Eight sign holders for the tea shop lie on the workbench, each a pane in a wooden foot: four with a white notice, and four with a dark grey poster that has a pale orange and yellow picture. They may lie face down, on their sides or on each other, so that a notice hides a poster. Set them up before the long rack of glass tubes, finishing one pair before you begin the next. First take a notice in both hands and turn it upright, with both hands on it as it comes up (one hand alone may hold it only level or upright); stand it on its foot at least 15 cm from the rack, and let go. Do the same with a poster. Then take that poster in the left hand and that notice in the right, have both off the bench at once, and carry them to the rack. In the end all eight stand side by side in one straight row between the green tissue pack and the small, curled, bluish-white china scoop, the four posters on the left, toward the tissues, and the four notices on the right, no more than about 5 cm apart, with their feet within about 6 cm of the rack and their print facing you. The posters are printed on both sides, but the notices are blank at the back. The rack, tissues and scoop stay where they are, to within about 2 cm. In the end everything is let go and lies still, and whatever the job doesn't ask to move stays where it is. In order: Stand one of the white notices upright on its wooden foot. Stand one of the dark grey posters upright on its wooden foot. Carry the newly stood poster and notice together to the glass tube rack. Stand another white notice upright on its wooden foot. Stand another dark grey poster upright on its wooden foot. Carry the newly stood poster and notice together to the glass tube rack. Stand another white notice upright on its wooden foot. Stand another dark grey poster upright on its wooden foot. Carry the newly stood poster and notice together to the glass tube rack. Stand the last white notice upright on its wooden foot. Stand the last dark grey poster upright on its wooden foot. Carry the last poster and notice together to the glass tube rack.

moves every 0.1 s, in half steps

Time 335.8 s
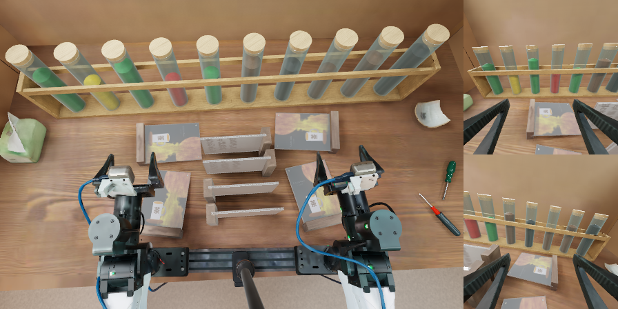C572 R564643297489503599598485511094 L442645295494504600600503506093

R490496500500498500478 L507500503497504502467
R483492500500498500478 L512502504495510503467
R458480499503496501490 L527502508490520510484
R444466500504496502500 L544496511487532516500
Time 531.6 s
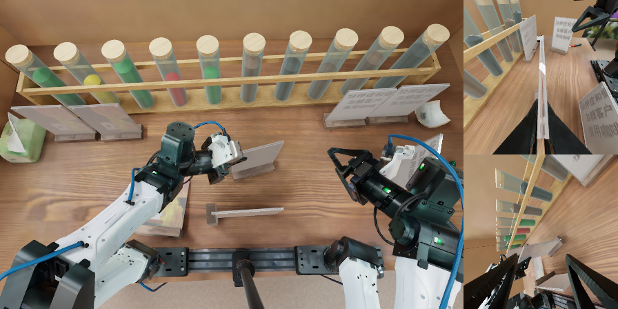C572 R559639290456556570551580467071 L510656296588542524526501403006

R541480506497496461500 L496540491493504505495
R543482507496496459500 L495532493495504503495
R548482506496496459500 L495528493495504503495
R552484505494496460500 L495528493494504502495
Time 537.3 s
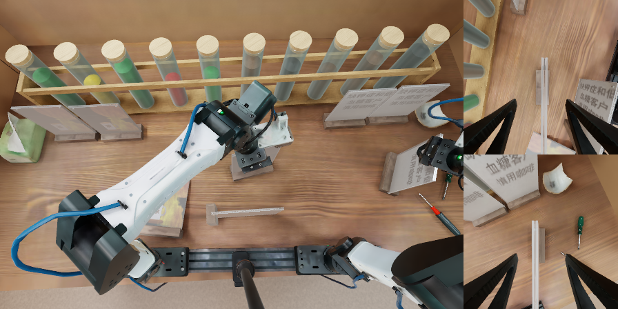C572 R629655297518591538592498462072 L518654300537592512525502403072

R483528492496500508500 L494520495
R482528491494500509460 L494520495497500502460
R483526492494500509460 L494520495497500502460
R483526492496500508460 L494518495498500501460
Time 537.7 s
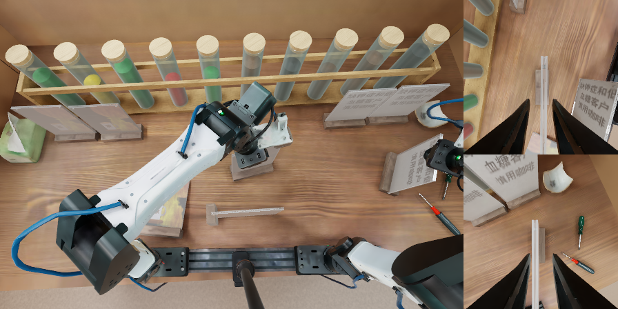C572 R628656296517591537592498462027 L518655300536593511525502403027

R484524494496500508467 L497514495498500501468
R488514496497500507478 L498506497498500501479
R494506499499500503495 L500502500500500500495
R497506499498500501495 L500502500500500500495
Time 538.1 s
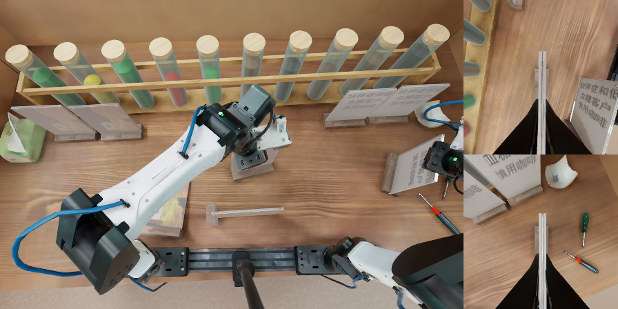C572 R627657296515592537593500462006 L518656299536593511525501403006

R496506498498500501495 L500502500500500500495
R496502498 L500500500
R497496499 L500498500
R497476499 L500494500
R497456499 L500490500
R478442510500486500495 L500482500
R465434524505472494495 L500472500
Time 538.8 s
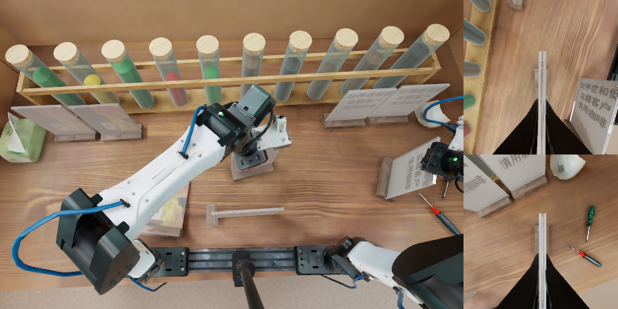C572 R622656294508595531593504464006 L518656299535593510526501403006

R452434536510458490495 L501456502
R445430543516448489495 L505440507
R436428544519444489495 L489440520505504494495
R431424545521442488495 L473442531509506492495
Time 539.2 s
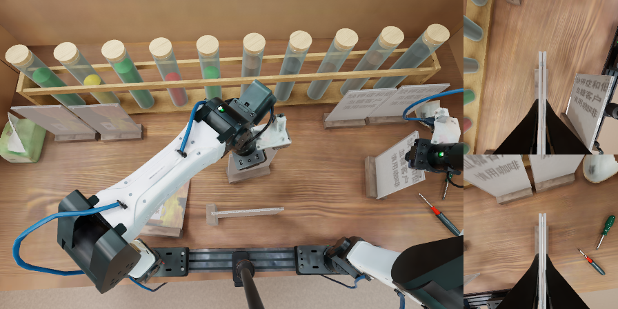C572 R611655297499596529599506486006 L515653298532594507525499403006

R430424546524440489495 L451452534507510493495
R428426544524440489495 L442450535508514490495
R426430544523440491495 L444446536508518487495
R425430542523440491495 L448442533511522485495
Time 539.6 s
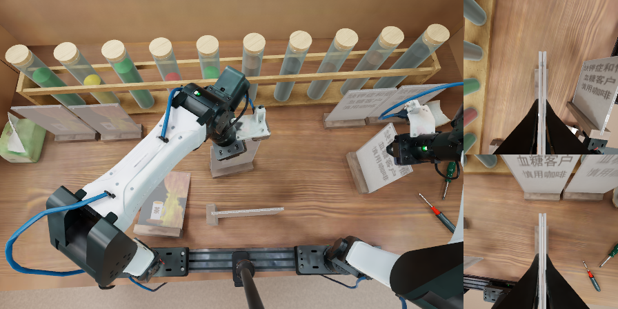C572 R599652301490595528599506515006 L503654303529596504524497403006

R427432543524442493495 L449442532511522485495
R427434543524442496495 L448444531513522484495
R430438543522442497495 L448444531513522484495
R428444544521442498495 L447446529513522487495
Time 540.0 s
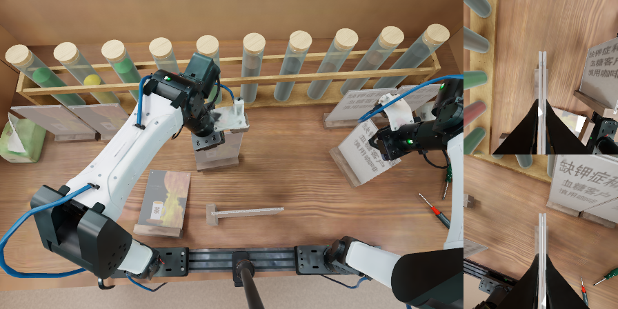C572 R587648304482595527590505542006 L492652308531595502518496402006

R432452546519440499495 L447446532513520487495
R433458544517440500495 L447454532513520487495
R437458546518440502495 L445462533511518488495
R437458546519442504495 L445468533509518489495
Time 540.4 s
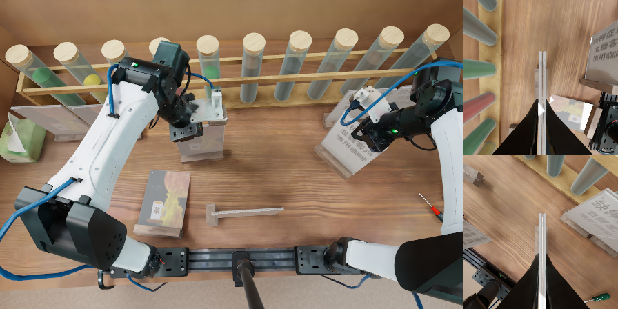C572 R576647309474594520575506566006 L480649311532595501514497401006

R441460548519442504495 L445468533509516489495
R441464548519440504495 L445468533509516489495
R445468547518440505495 L444468531509514489495
R448470548518440505495 L443470530510512490495
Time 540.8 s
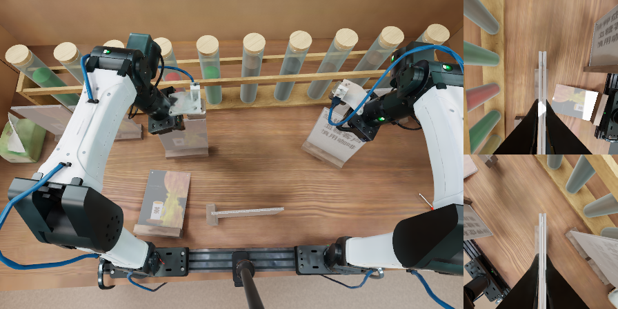C572 R568648314469594512554507584006 L469649315532595499510496401006

R453472549519440506495 L441472531510510490495
R459472550519440506495 L444472528510510490495
R469470540519454506495 L464472522510508490495
R470470538520458508495 L470472520510508490495
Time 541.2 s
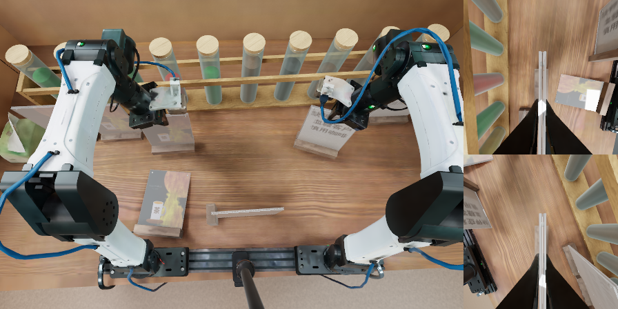C572 R563649319466594503531508595006 L459649318532595499509496400006

R470470535518460509495 L472472519510508490495
R472470536517462508495 L470472520510506490495
R475472531516470509495 L480474516509504492495
R478470527516472509495 L487472513509504492495
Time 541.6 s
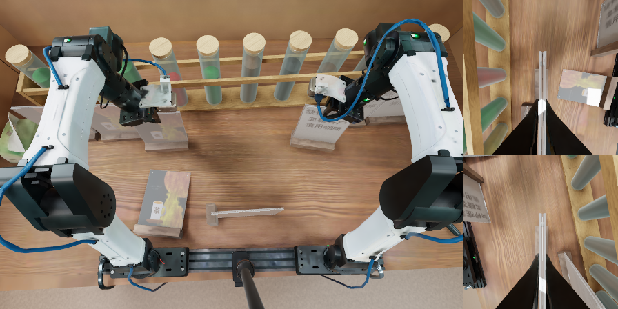C572 R560650322465594498517508598006 L454649320532595499508496400006

R478470527516472509495 L489472512509504492495
R476470529516472509495 L487472513509504492495
R476472529516472509495 L487474513509502492495
R478472525516476509495 L492474513509502492495
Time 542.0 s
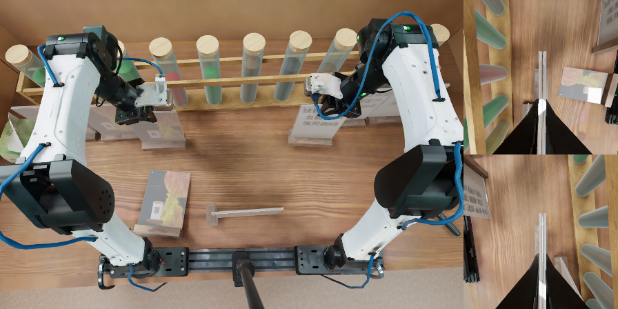C572 R559651325464593494505508600006 L451649321533595499507497400006

R479472526516478509495 L491474511509502492495
R480472524514478510495 L491474511507502493495
R483470521513482508495 L495474511507502493495
R485470517513486508495 L500474510509502492495
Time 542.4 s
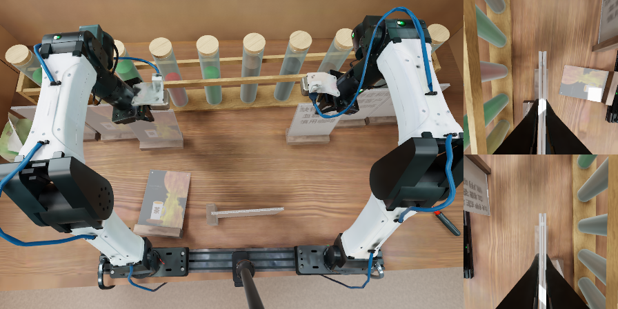C572 R557651326464593492498508600006 L450650321533594499507496400006

R489468515513492508495 L501472509509502492495
R489468512513494508495 L503472508507502493495
R489470512513494508495 L503472508507502493495
R489470512513494508495 L503474508509500492495
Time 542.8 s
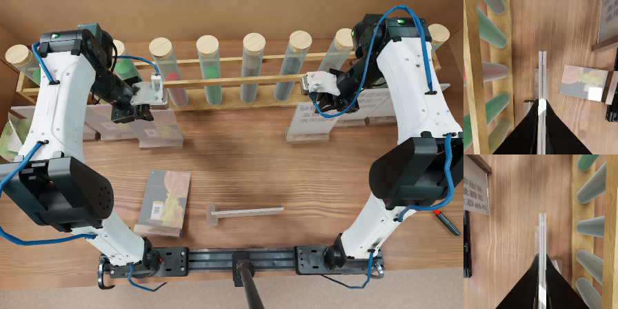C572 R557650327464593493496506600006 L450648321533594499506497400006

R490474510512496507495 L503480508507500493495
R492480506509498506495 L505484504505500494495
R495486503505498504495 L504486502
R498488501 L503492501
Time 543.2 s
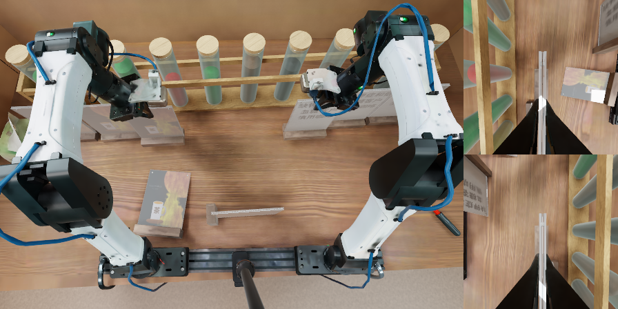C572 R556649328461592495494503600006 L450647322536593501506499400006

R500490500 L502494499
R502494499 L499496498
R502494499 L499496498
R502494499 L499496498
R502494499 L499496498
R502494499 L499496498
R502494499
R502496499 L499496498
R500496500
hold
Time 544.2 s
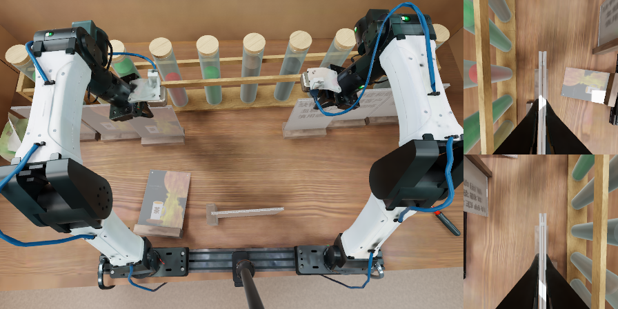C572 R556648328461592495494502600006 L450646322536593502506500400006

hold
hold
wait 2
R498502508 L500502507
R497504517 L497504514
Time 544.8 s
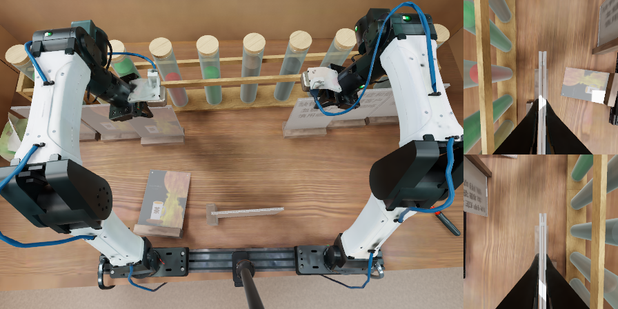C572 R556647329461592497494501600006 L450646322536593502506500400006

R496512529 L496512529
R496530537498500501495 L494526541502502499495
R494542531493500500495 L495534535
R496556527488500501495 L496544529493502497495
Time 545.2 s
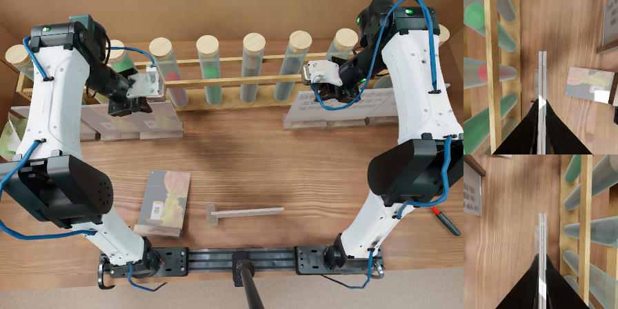C572 R555646332461592500494498600006 L449646326536593504506502400006

R495554528491500501495 L497542531
R496550527494502502495 L498542533
R497548524494502502495 L499540530501500497495
R496546519491502501495 L499536527
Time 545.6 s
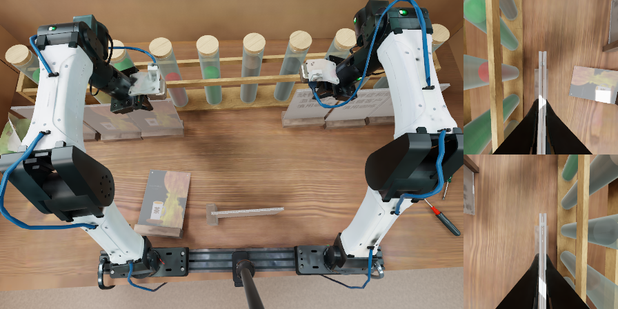C572 R555648335461592501493496600006 L449649329536593505506503400006

R496550515489502502495 L501536519
R497552514491502501495 L502542511493502497495
R497550514491502501495 L502548511492502496495
R497552507489502502495 L502550511492502496495
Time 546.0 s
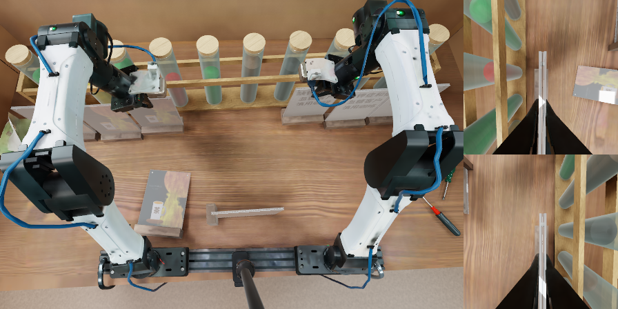C572 R556650338461592503493494600006 L448649331536593507506505400006

R496552501487502502495 L503546508492500496495
R496550498485502503495 L504542502491500497495
R497548495484502501495 L503538501491500497495
R497548495484500501495 L504538502491500497495
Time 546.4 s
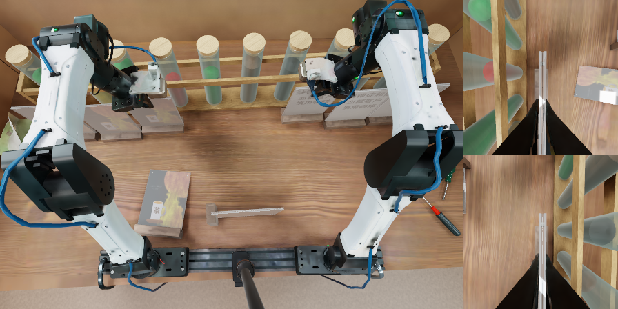C572 R556650338461592503493494600006 L448651331536593507506505400006

R497548495484502501495 L504538502491500497495
R497542495487502502495 L503532501491500497495
R498526497491500501495 L502520499
R497508499 L503506501
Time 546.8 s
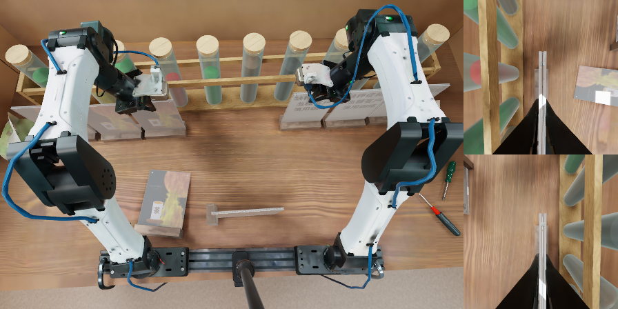C572 R555656338461592497494500600006 L449655331538593503506501400006

hold
R499496503
R498496501
R499496503
R499496503
R499496503
R501496504
R501496504
R501498504
